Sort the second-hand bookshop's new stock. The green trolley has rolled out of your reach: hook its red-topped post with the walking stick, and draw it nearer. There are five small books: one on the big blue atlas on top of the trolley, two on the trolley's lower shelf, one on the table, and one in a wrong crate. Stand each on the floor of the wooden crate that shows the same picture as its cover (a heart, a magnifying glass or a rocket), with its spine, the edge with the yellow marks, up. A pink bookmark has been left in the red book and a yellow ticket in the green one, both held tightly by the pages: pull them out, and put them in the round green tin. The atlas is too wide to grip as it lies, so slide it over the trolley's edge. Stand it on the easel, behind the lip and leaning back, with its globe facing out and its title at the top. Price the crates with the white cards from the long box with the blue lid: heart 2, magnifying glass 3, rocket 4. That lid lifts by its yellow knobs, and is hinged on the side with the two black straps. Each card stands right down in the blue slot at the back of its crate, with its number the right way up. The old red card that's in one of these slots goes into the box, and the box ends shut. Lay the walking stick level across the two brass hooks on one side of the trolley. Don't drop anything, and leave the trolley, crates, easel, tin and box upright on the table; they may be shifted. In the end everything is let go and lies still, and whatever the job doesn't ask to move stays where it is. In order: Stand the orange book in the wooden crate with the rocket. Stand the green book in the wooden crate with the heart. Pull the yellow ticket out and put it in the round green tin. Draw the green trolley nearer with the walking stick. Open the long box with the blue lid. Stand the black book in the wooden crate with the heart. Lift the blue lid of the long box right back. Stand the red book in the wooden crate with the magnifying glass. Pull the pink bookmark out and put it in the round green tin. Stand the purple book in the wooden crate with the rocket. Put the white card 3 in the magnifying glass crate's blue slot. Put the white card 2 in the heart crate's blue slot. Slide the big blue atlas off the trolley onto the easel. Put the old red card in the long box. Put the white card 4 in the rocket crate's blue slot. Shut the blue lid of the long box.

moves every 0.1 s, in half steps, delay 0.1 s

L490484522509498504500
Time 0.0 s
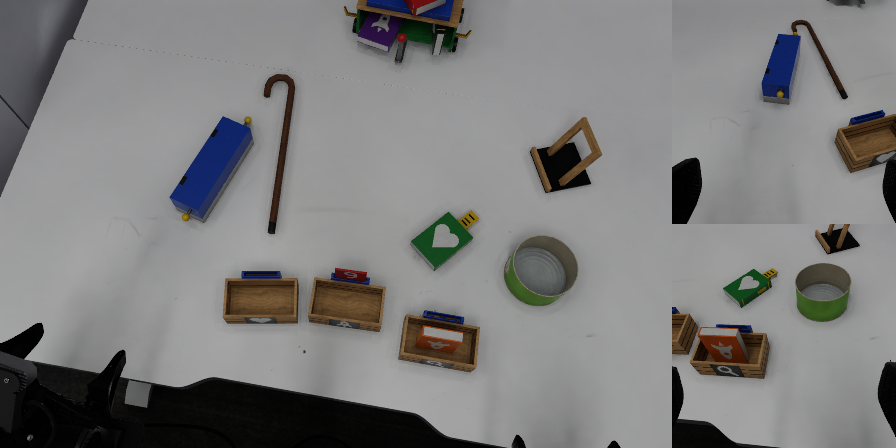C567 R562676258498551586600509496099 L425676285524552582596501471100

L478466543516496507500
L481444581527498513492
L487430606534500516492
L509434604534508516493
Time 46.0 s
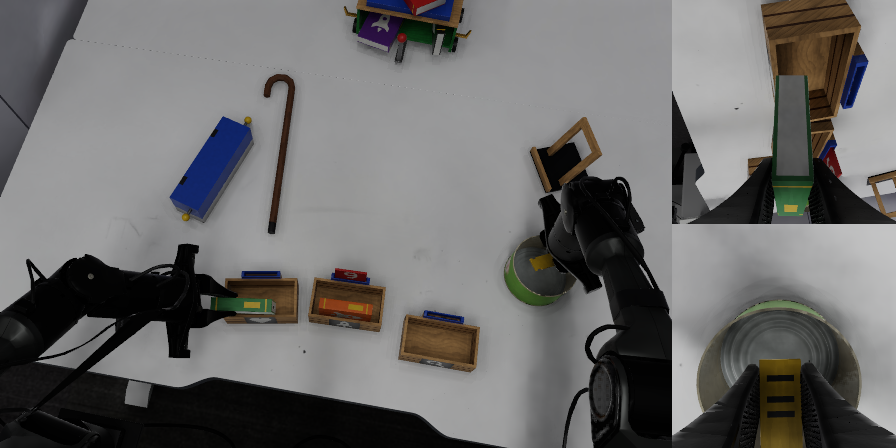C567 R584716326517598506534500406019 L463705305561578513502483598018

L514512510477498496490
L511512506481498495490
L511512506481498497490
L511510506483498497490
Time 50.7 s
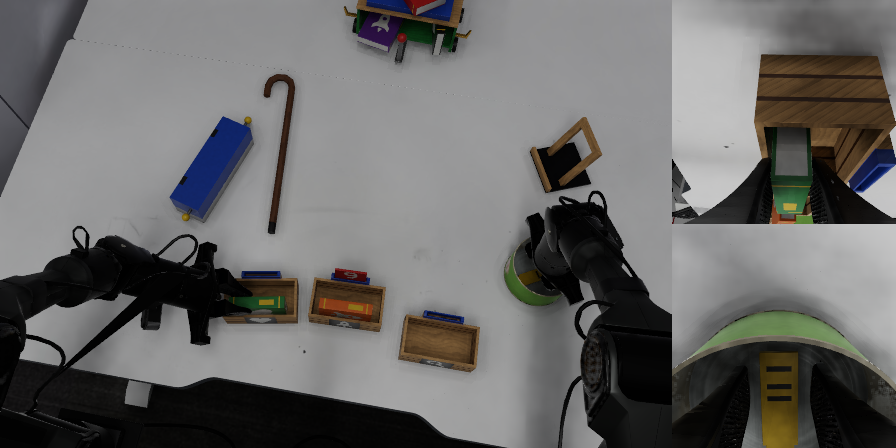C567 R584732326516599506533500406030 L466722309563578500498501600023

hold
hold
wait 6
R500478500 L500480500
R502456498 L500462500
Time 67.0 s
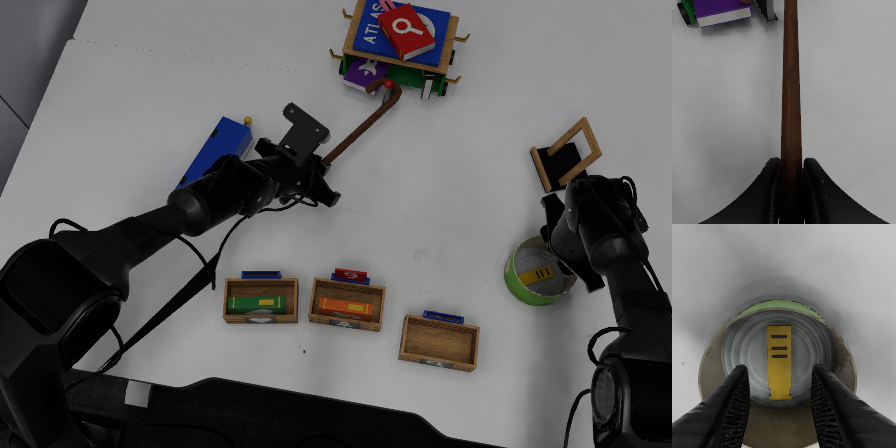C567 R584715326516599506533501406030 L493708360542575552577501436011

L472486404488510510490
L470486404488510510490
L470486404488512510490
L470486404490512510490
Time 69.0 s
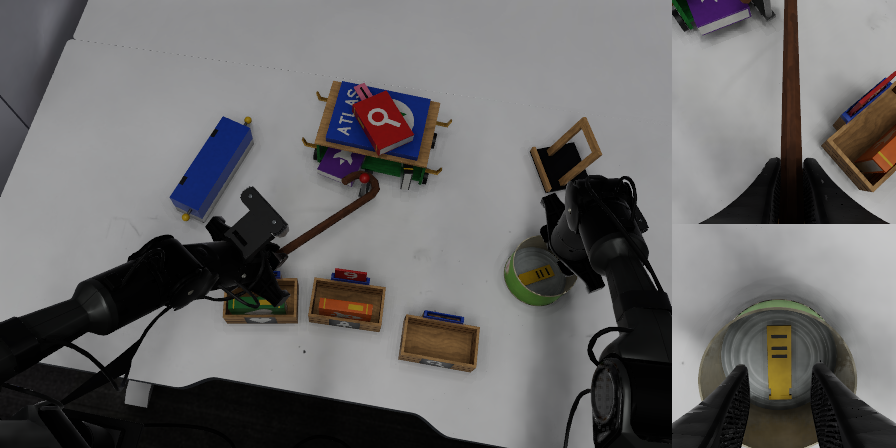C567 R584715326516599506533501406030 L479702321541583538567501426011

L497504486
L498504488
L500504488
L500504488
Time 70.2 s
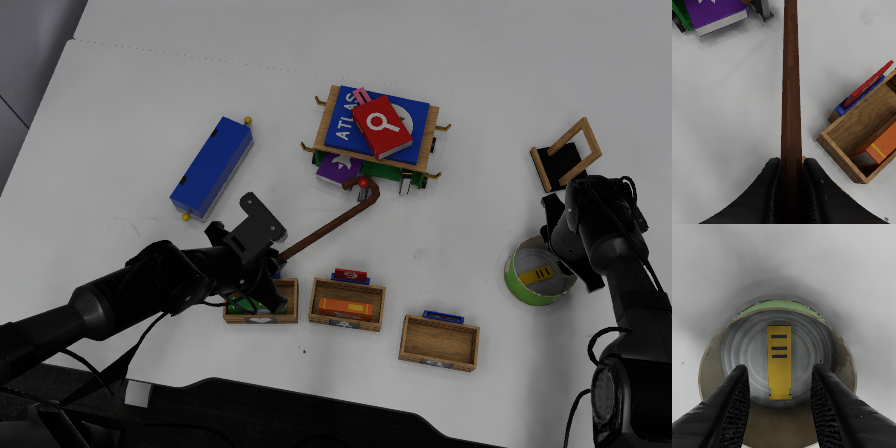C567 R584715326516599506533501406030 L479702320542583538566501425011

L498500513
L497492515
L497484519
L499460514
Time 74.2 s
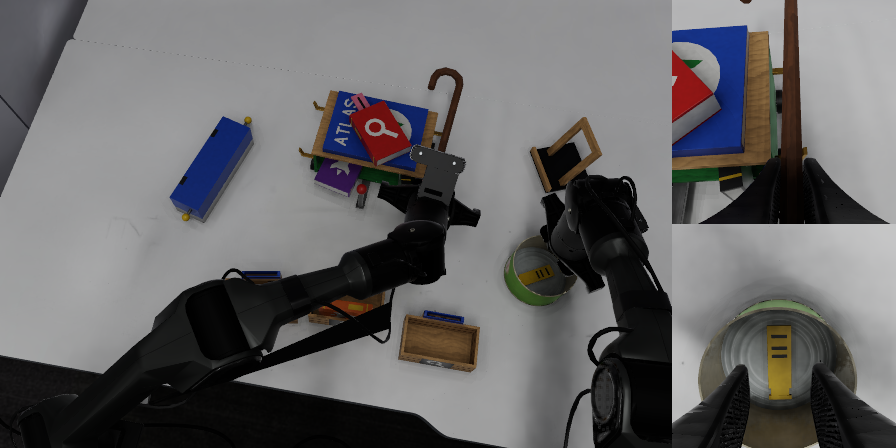C567 R584715326516599506533501406030 L536708354520565573596504471011

L506504519507492495490
L506504519507492495490
L504504520507492495490
L501502516505492495490
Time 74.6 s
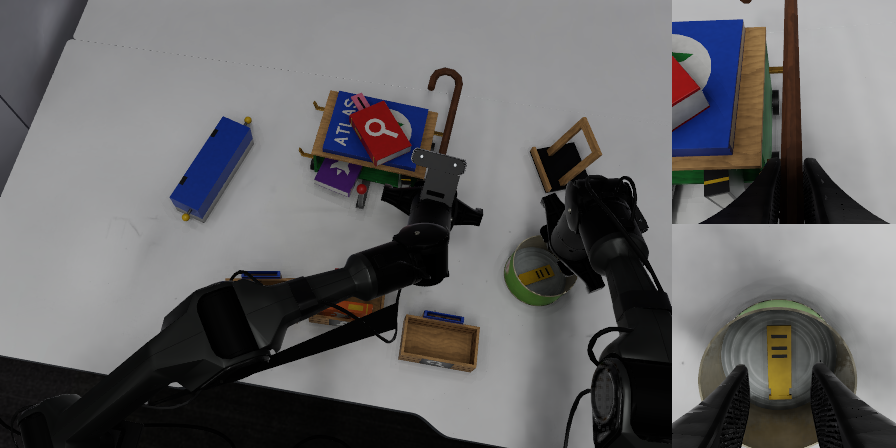C567 R584715326516599506533501406030 L538711355519564575596501474011

L499496514506494497490
L498492513506496497490
L496488513506496499490
L496488513
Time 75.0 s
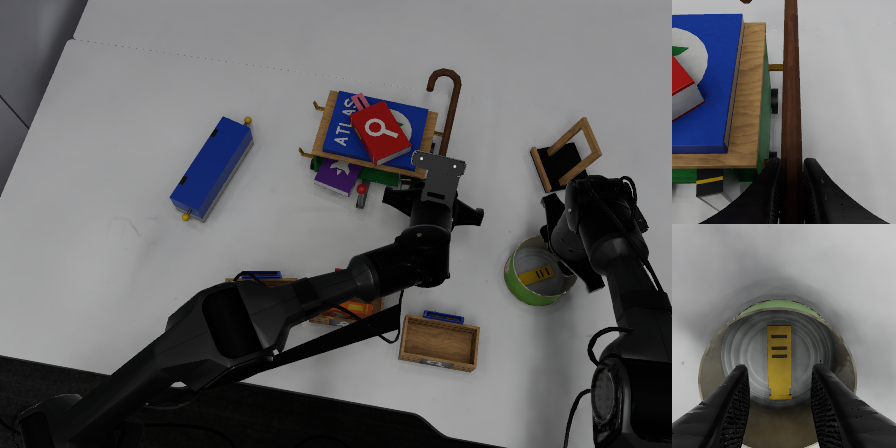C567 R584715326516599506533501406030 L538713356519563575597500475011

L498490513
L498490513
L496492511
L495496507
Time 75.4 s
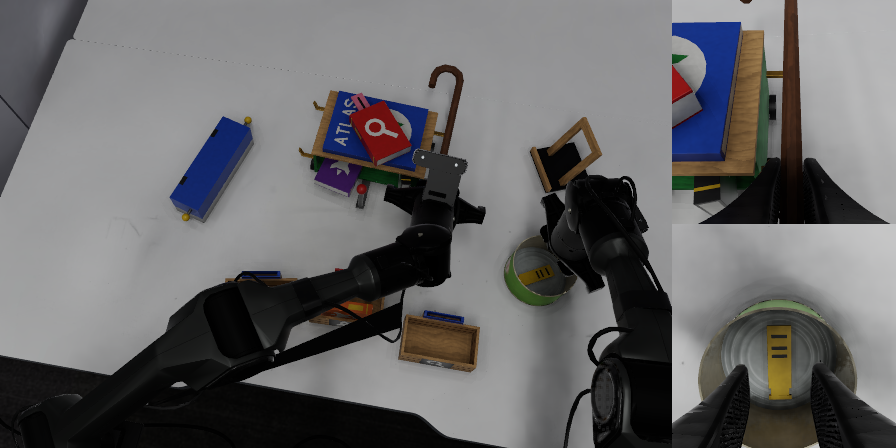C567 R584715326516599506533501406030 L539712356520562576597500475011

L495498505
L497500505
hold
hold
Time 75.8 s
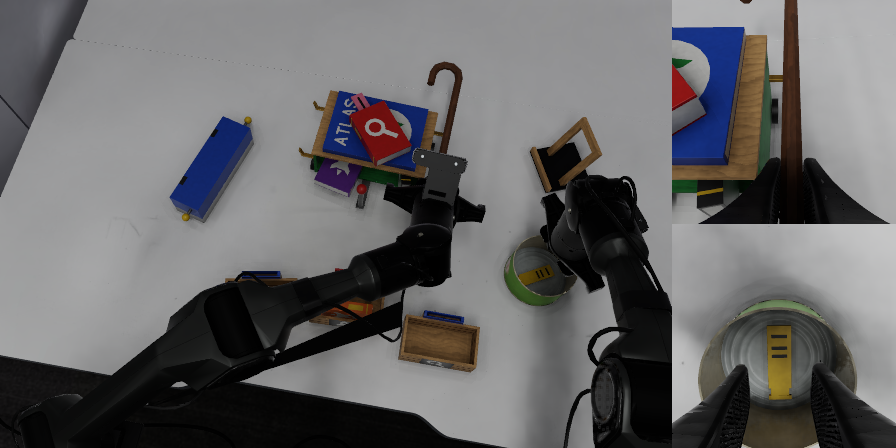C567 R584715326516599506533501406030 L539711357519561577597500476011

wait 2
L497496496
L496490491502500498490
L493494485
L493498483
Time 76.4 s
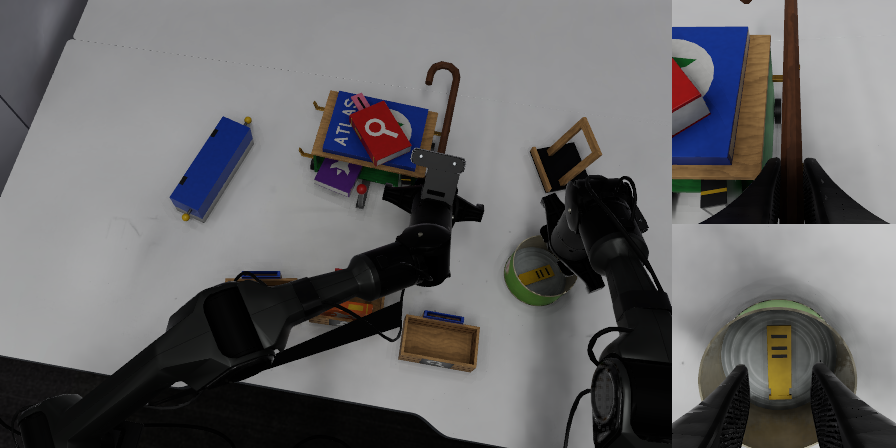C567 R584715326516599506533501406030 L538711357518561577597501477011

L498498480
L505496483
L508494486
L510494488
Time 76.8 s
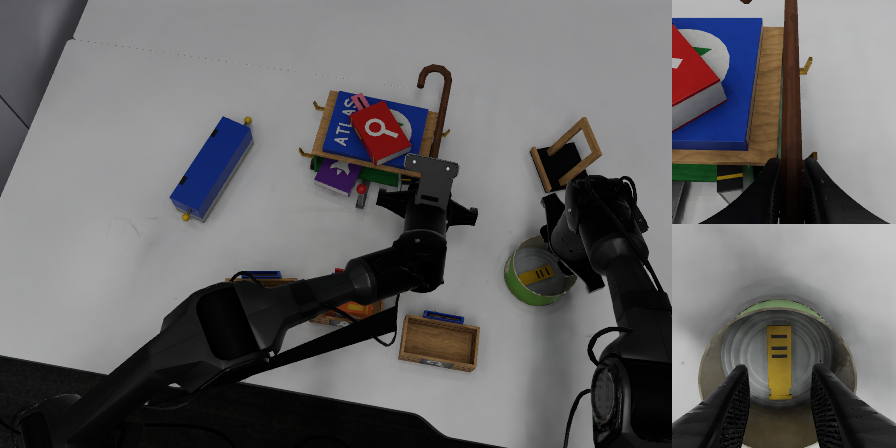C567 R584715326516599506533501406030 L536712356517561578598501478011

L510492490
L510492490
L508492490
L508494490
L505496493
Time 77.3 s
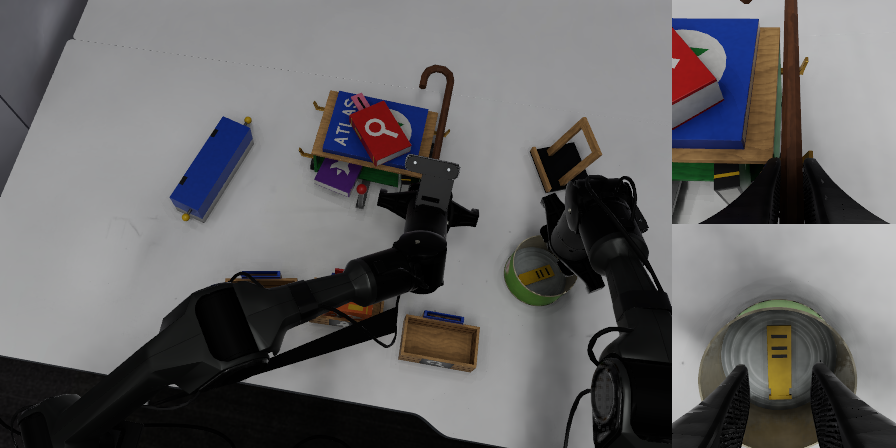C567 R584715326516599506533501406030 L536711355518561578597500477011

L504498497
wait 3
L498504500
L498508500
L494512501
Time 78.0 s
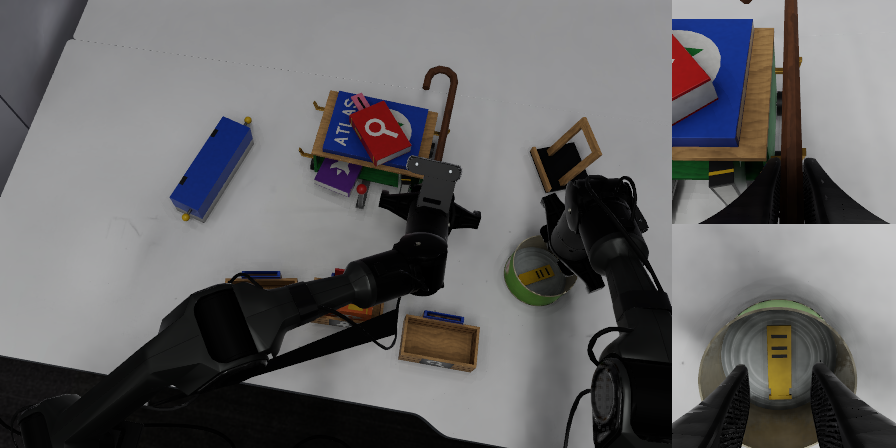C567 R584715326516599506533501406030 L537711354519560577597500477011

L492514501
L494520503
L497524505
L497518505
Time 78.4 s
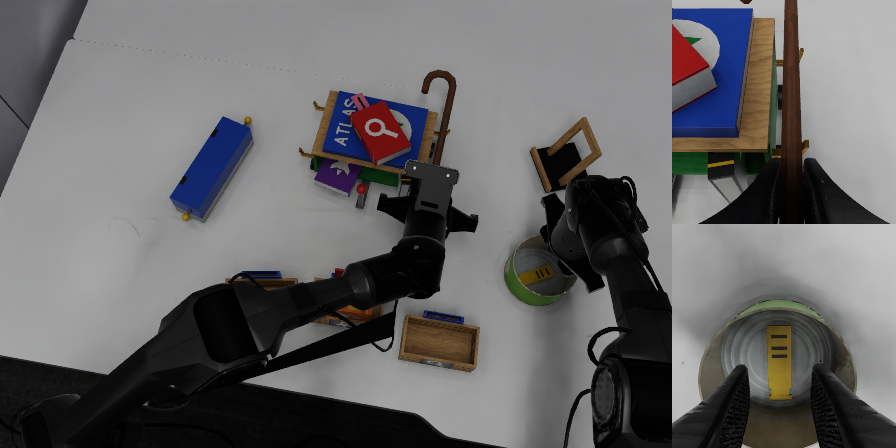C567 R584715326516599506533501406030 L536713354519560577597500476011

L495524505
L494532503
L494536503
L493536503
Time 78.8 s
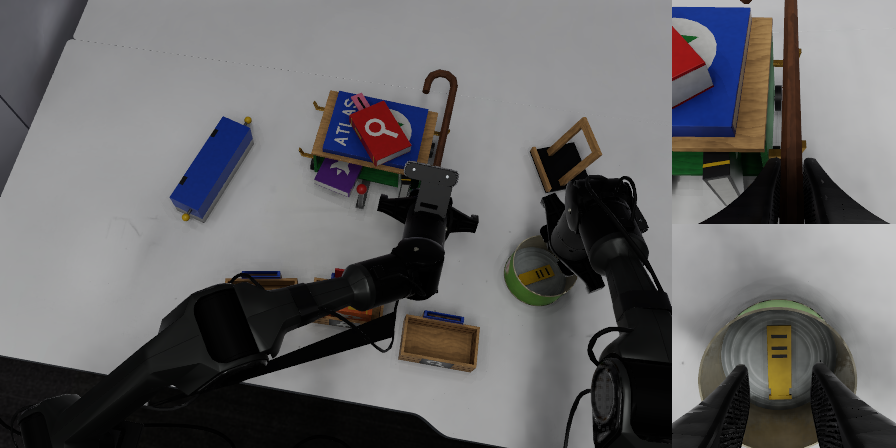C567 R584715326516599506533501406030 L537714354520560578597498476011

L493536503
L495534505
L495530505
L493524505
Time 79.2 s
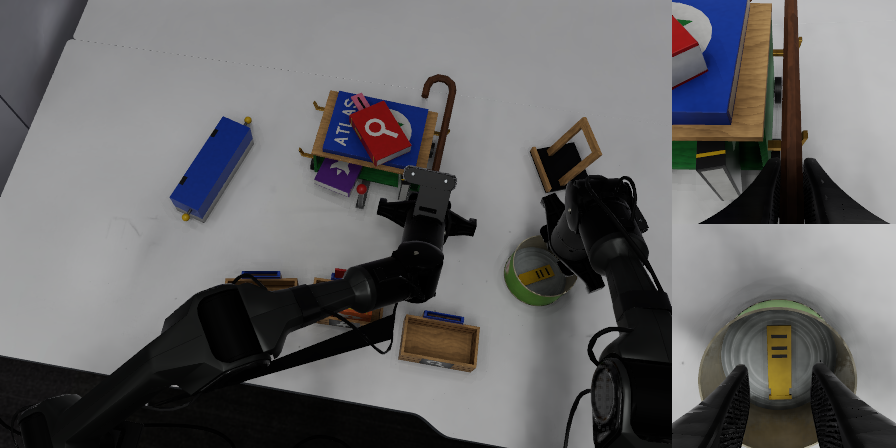C567 R584715326516599506533501406030 L537717354520560578597499476011

L493518505
L493516505
L493518505
L493518505499500504514
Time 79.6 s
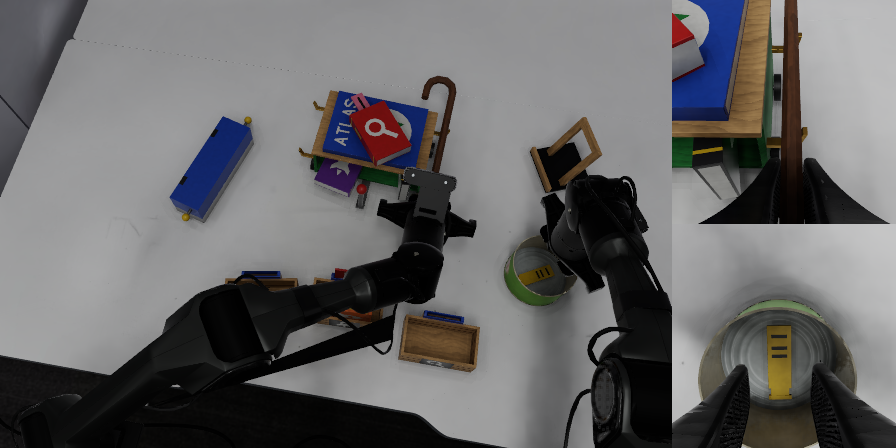C567 R584715326516599506533501406030 L537718354520560578597499476011

L493514503498500502513
L494510503500500502510
L496506501
hold
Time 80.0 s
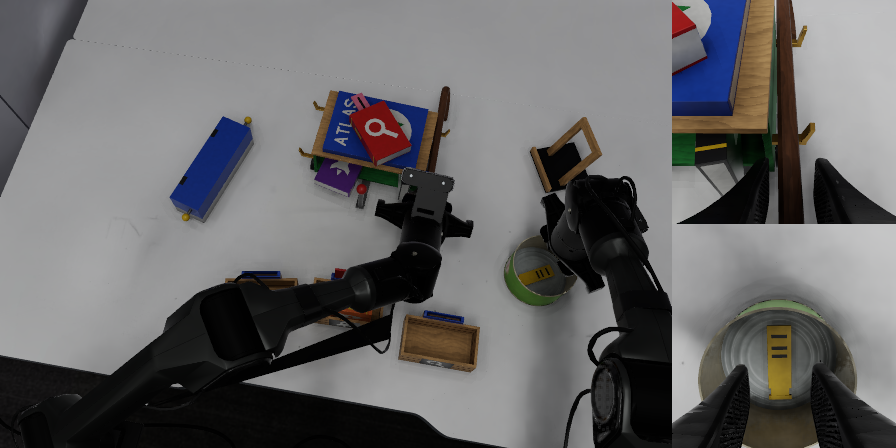C567 R584715326516599506533501406030 L536720355519560578597500476024

hold
hold
hold
hold
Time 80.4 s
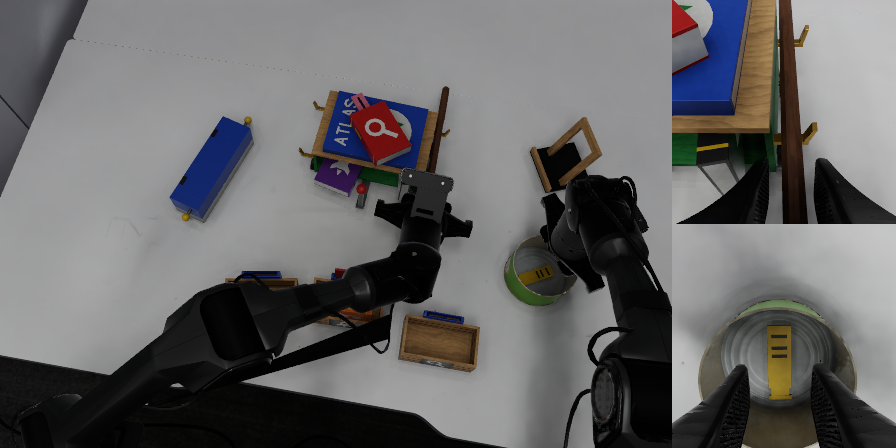C567 R584715326516599506533501406030 L536720355519560578597500476024

hold
hold
hold
hold
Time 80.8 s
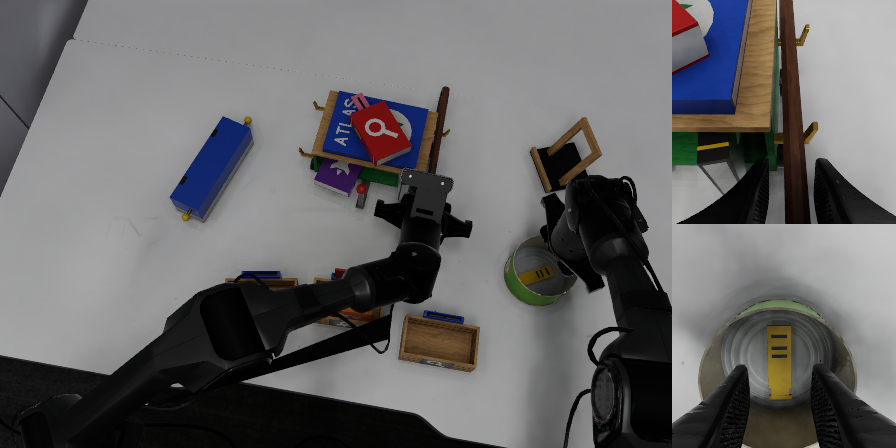C567 R584715326516599506533501406030 L536720355519560578597500476024

hold
hold
hold
hold
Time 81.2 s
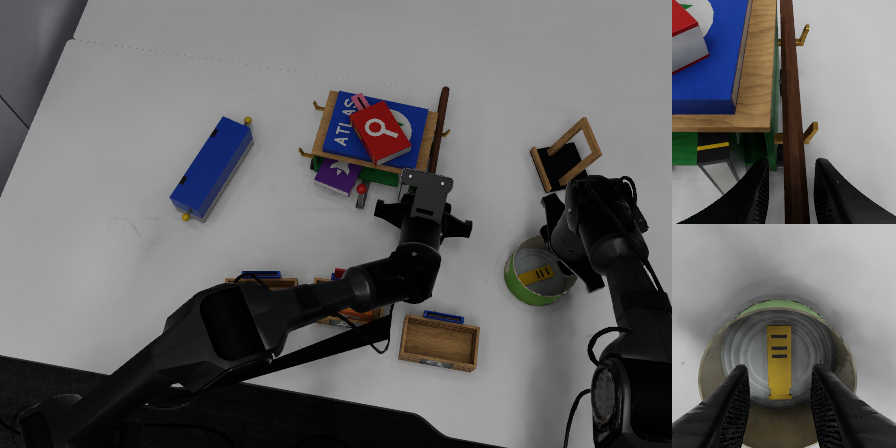C567 R584715326516599506533501406030 L536720355519560578597500476024

R492498510503492495500 L497490486
R484498521507484493500 L492480471
R468498537510472486500 L492466457
R458498547513464483500 L495450450
R451496552515458481500 L482452469500500500500
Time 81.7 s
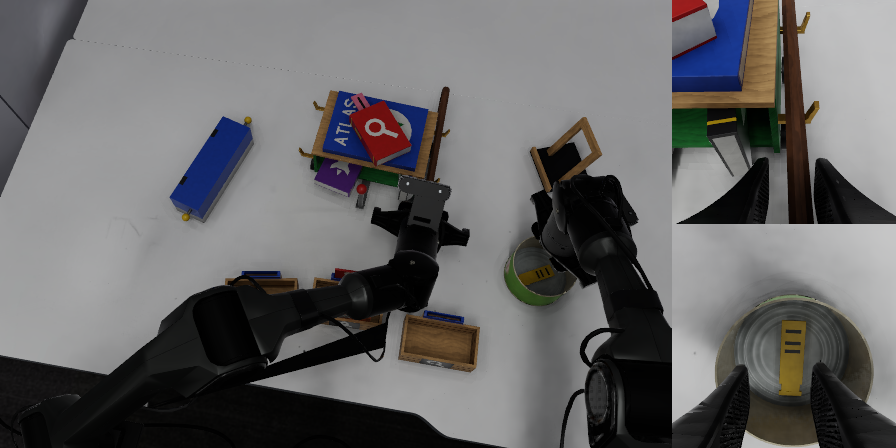C567 R581714329519598511541502409030 L534719350519561577597501475024

R447498555515456481500 L467458488498500502500
R450500546513460483500 L442464505495500507500
R455502541512466486500 L425466510492500510500
R458500534512470488500 L417468514490502510500
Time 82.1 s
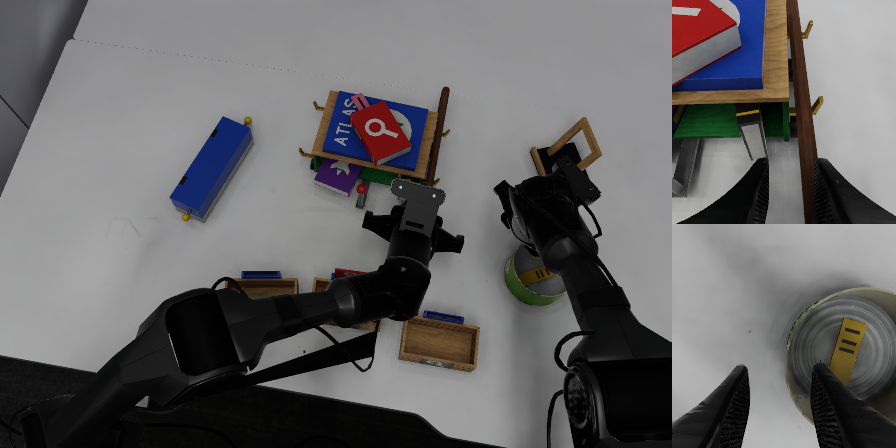C567 R572713336524594523560504420030 L529713347519562576596502474024

R459502532510470488500 L415468512490504510500
R457502531510470488500 L418472505489506508500
R457502529508470488500 L419476503491506506500
R454502527508470488500 L419482501491506506500
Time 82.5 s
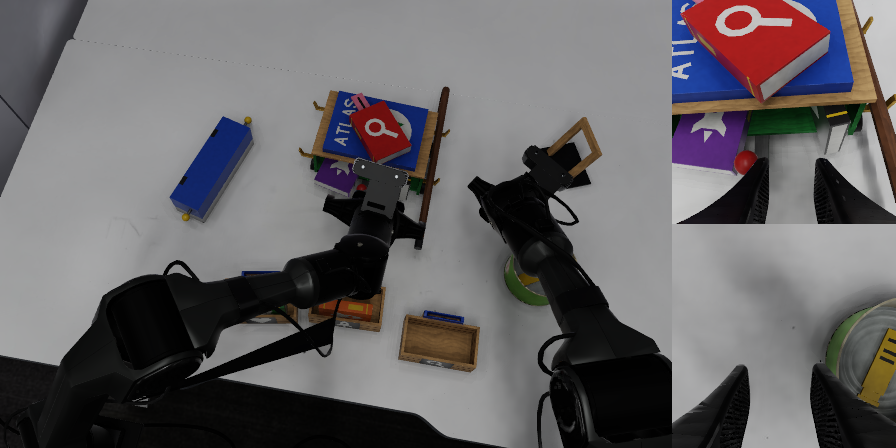C567 R565712341525591533572505431030 L514709349516567572596507473024

R452500525508470490500 L418486499491506506500
R450500526510470490500 L418488497491506506500
R448500524510470490500 L418488495491506504500
R445500523508470490500 L418492495490508502505
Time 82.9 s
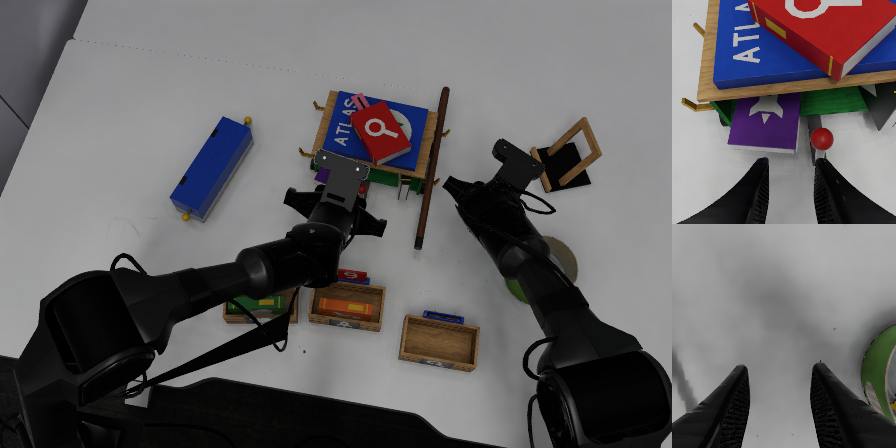C567 R557711345523588541582505442030 L500707349515572568595510469024

R445500521508472490500 L417496493490508502505
R443500519509472492505 L419500491492508501500
R441498521511470492505 L420502489492508501500
R441496519511470492500 L422504486492508500500
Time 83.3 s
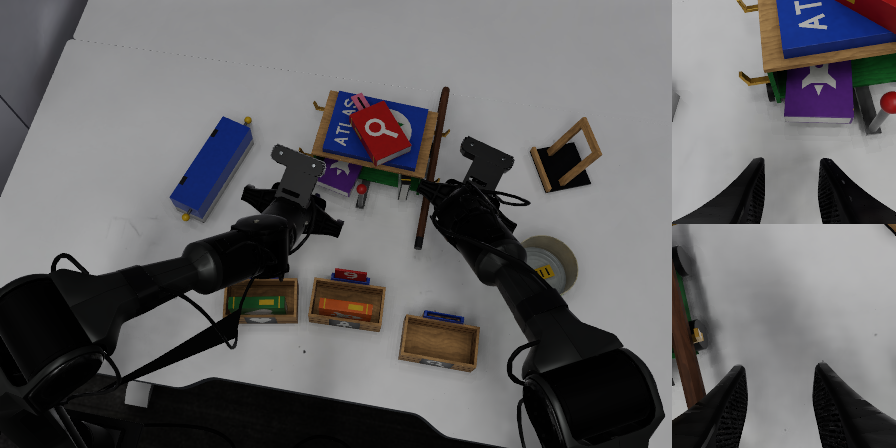C567 R548711347520585548589504455033 L486707347516575564593510465028

R440498517511470492500 L422504486493510497500
R437498514509470492500 L424508484495510495500
R435498512509470492500 L425512482495510495500
R437500510509470492500 L427512481497508494500
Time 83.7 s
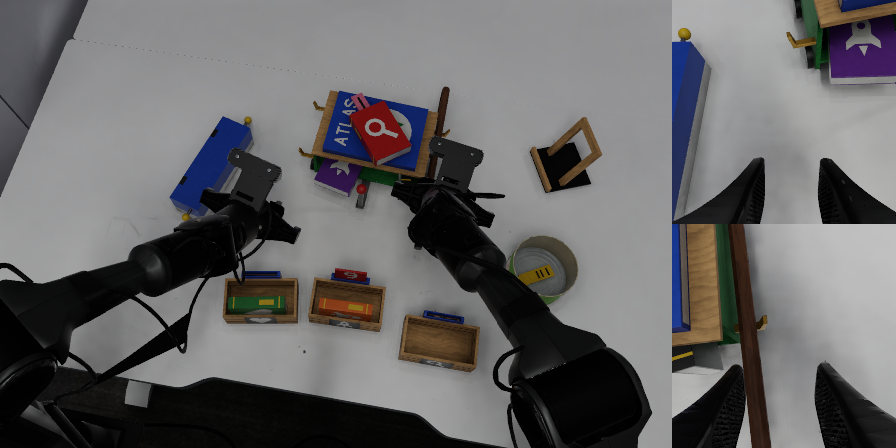C567 R539709349515582556595503469034 L472709345519578560591509460028

R439498510509470492500 L427512481499508492500
R447498508509474494500 L427514479500508490500
R452500505507478495500 L429516479502510487500
R464502505505482495500 L430514483508508486500
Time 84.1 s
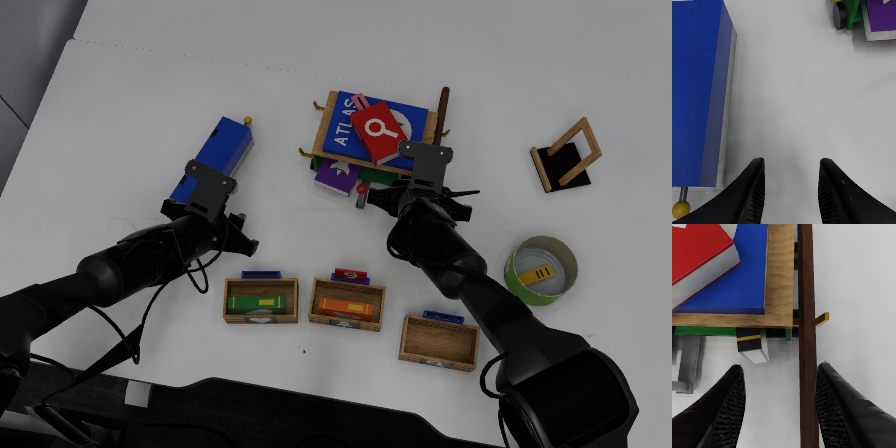C567 R530708350509579561598502482034 L458713341523579557590505456028

R474504503504488497500 L431510489512506486500
R484504503502492498500 L457500496512504488500
R490504502500494498500 L461498497515504491505
R494506503 L463500497515504491505
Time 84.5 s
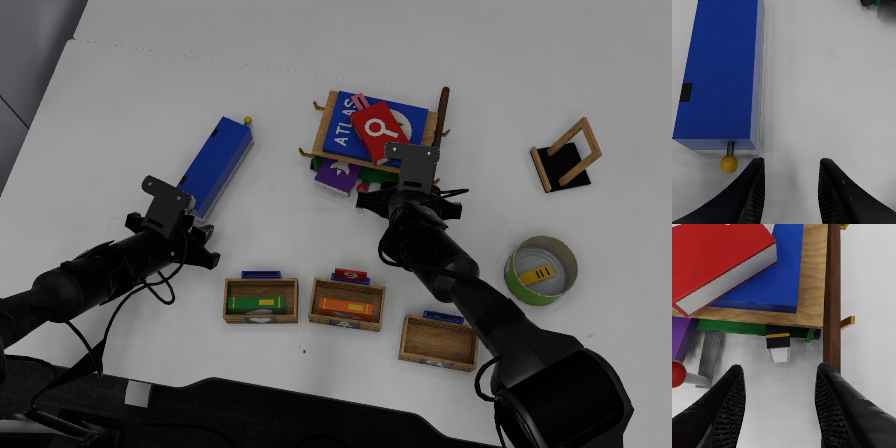C567 R526708351507578563599501487034 L447716338529575559589500455030

R494504503 L459500498515500491500
R494506503 L469498500511500492500
R494504503 L476494502511498494500
R494502503 L478494504511498494500
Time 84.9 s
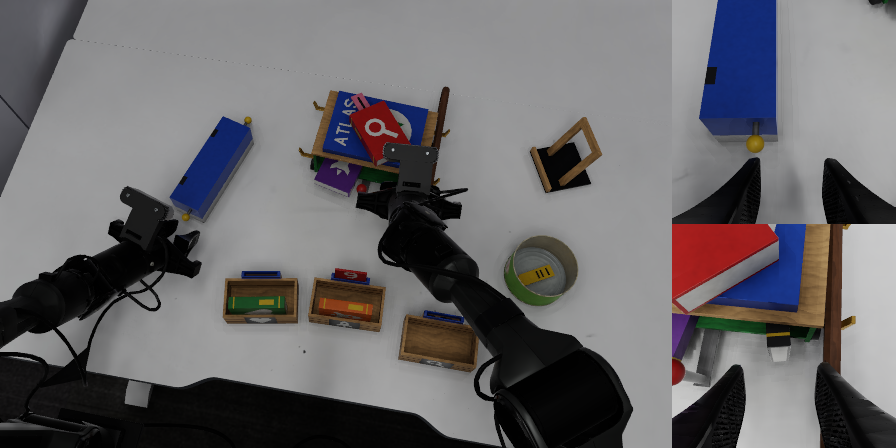C567 R526709350507578562599500489034 L441717337533571562589499454033

R494500503 L478496504511500496500
R496498503 L479496506509498496500
R496496503 L481500506507496497500
R496496503 L482502503507496497500
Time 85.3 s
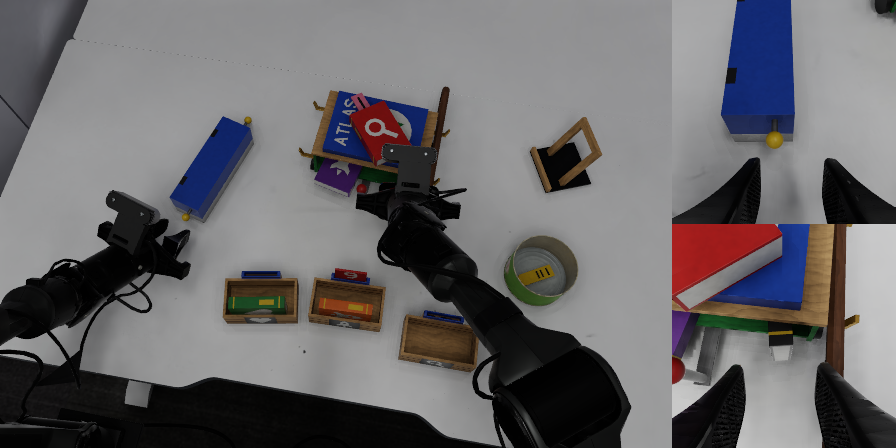C567 R526709351507578562599500489034 L437717337534567566589499455033

L482504503507496497500
L484502503506496497500
L489500504
L495500505
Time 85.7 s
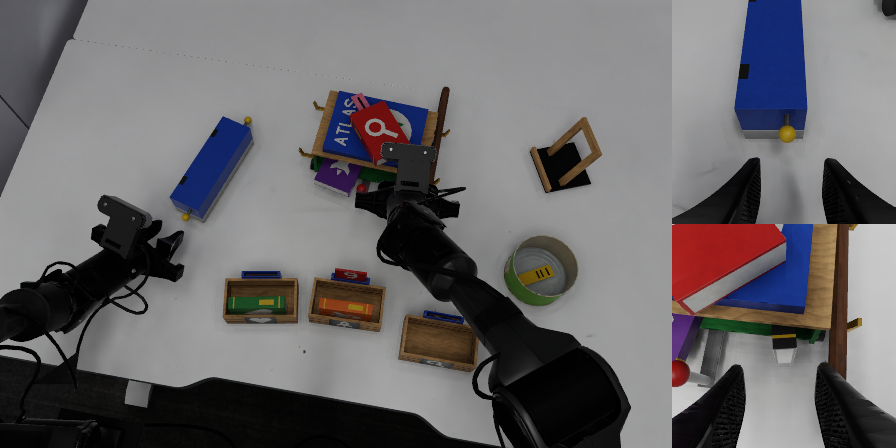C567 R525709351506578563599500490034 L435717337534565568590500456033

L497500505
hold
hold
R502502500 L501504508
R502504502500498500500 L504510511
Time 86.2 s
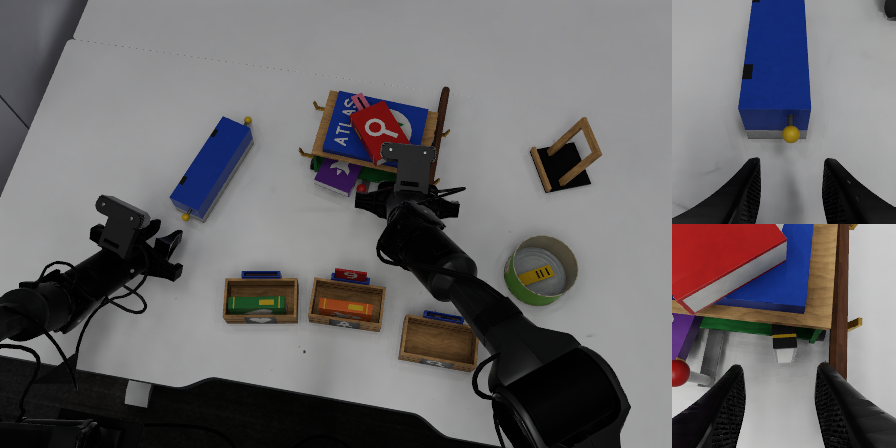C567 R525709351506578563599500490034 L434717337534565568590499456033

R502508502 L510518521
R504512501500494500500 L514522532
R506514501 L520522541
R510516500500494498500 L521520547506502499500
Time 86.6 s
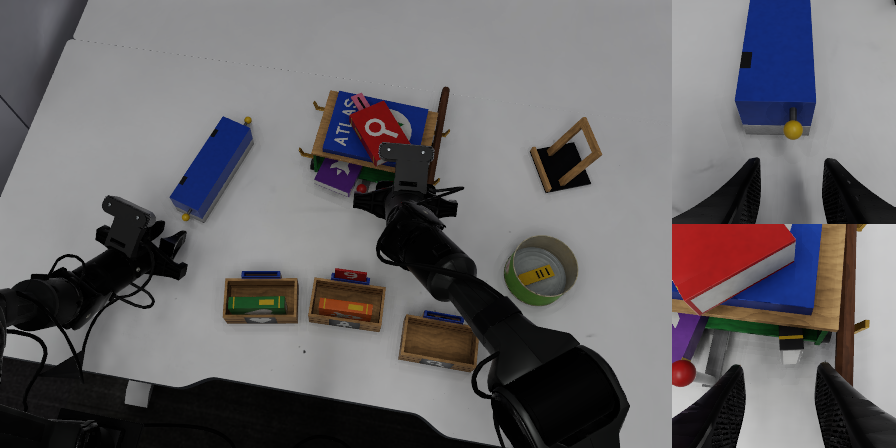C567 R524709351504577563600501492034 L435722339533566567590499457033

R514516499 L518514543506502499500
R514516501 L517510537
R514522508 L513502526
R512526512 L509496517
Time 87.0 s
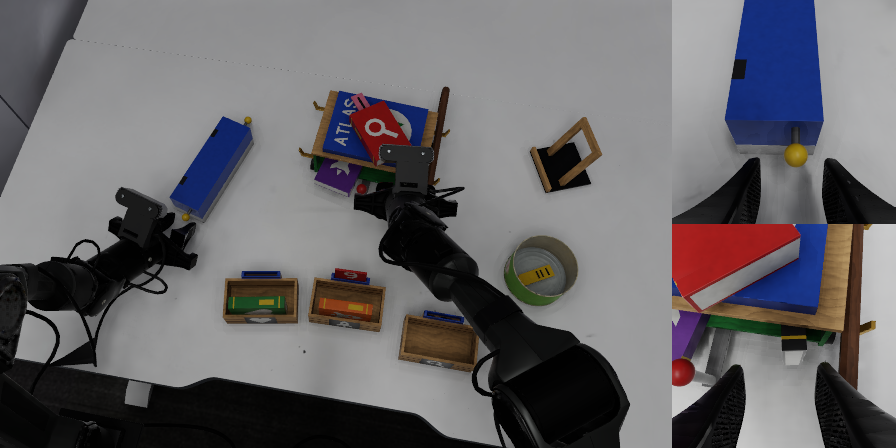C567 R524711352503577563600502493034 L437726344533566568590499457033

R512528518 L507492513
R510524522 L506492511
R511520526 L506492511504500499467
R509520527 L506492511504500499467
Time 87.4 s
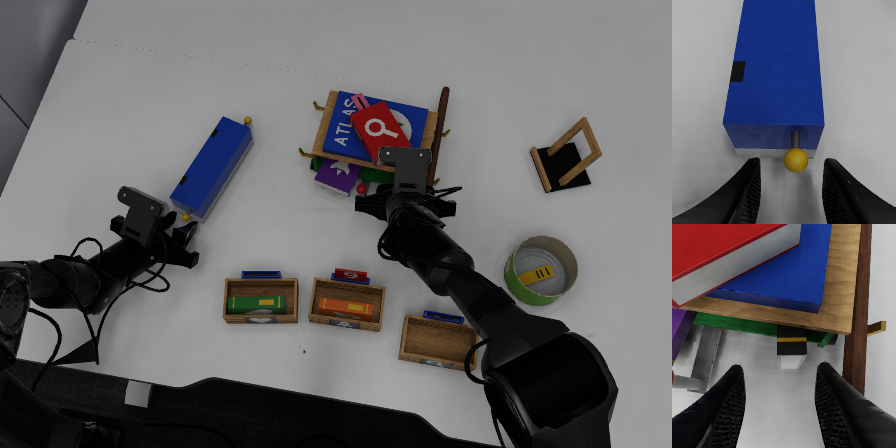C567 R525716354504578562600500494034 L438726345533565568590499457025

R511518524 L504494509504500499483
R510514521 L501494508502500500489
R509506515 L501494506502500500489
R508500509 L501496504502500500489
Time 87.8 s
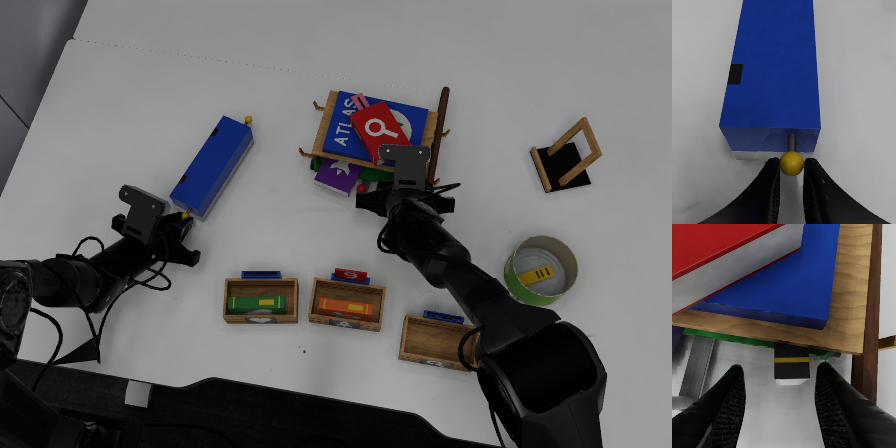C567 R525719356504578562600500494034 L438726346533565568590499457012

R507498507 L501496504
R507496507 L502496502
R507496507
R507496505
R507498505502502500466
R505500503500500500466
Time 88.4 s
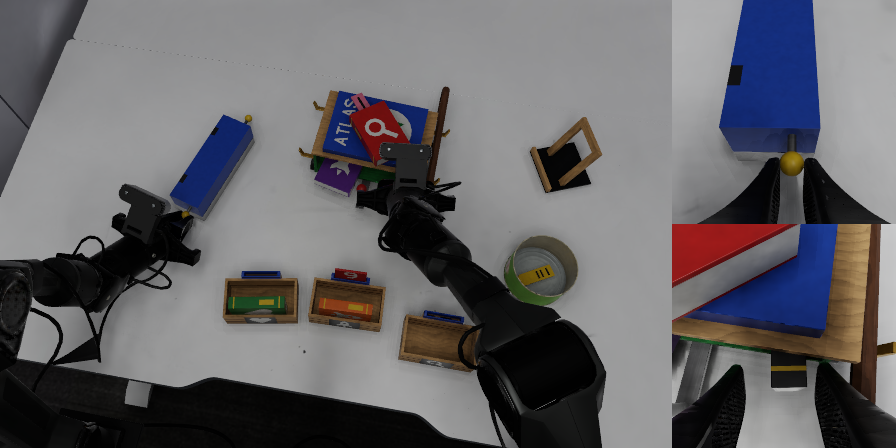C567 R526719357504578563600500494027 L438726346533565568590499457012

R502500502500500500482
R502500500500500500486
R500500498500500500486
R500500498500500500486
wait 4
R499500496
R499498494
R495498487
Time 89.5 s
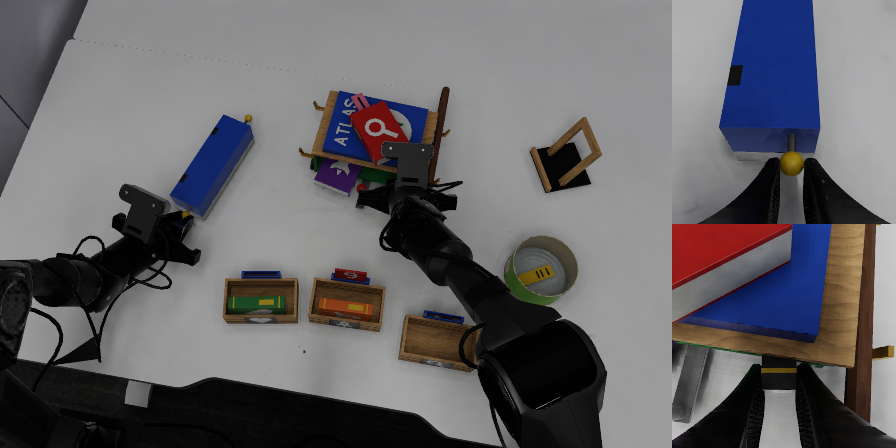C567 R526719358504578563600500494015 L438726346533565569590499457012

R494498479
R492498469
R489498463
R486498460
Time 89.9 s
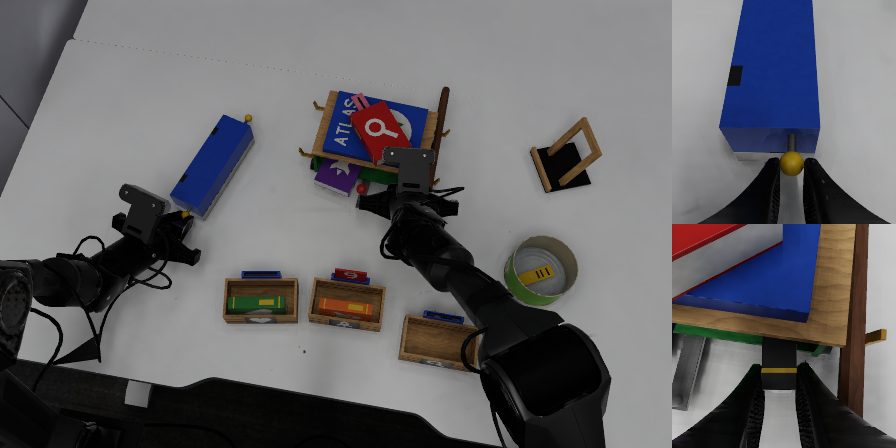C567 R527719355505578563600500493015 L438726346533565569590499457012

R486498460
R486498460
R486498460
R486498460
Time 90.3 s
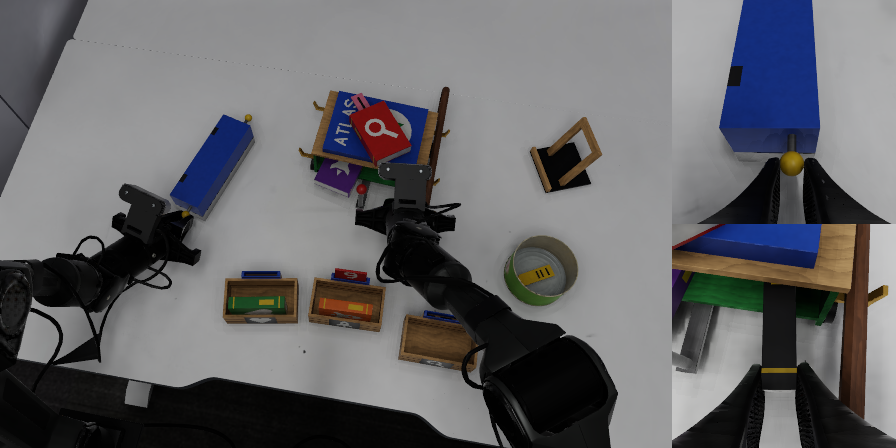C567 R525719349505578563600500493015 L438726346533565569590499457012

R486496460
R488496459
R488496459500502500490
R493496473
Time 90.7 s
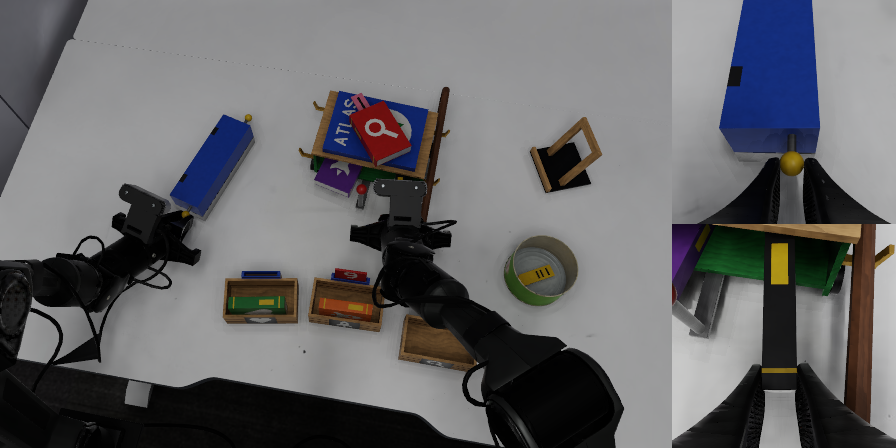C567 R523719342504578563600500494015 L438726346533565569590499457012

R496496476
R498496476
R499496476
R500496478
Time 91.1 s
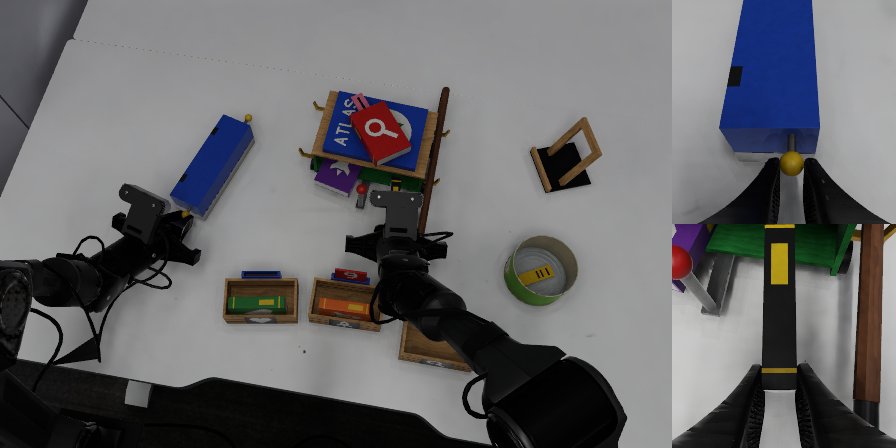C567 R521719338503578563600501494015 L438726346533565569590499457012

R503494485
R503494485
R503494483
R502496479
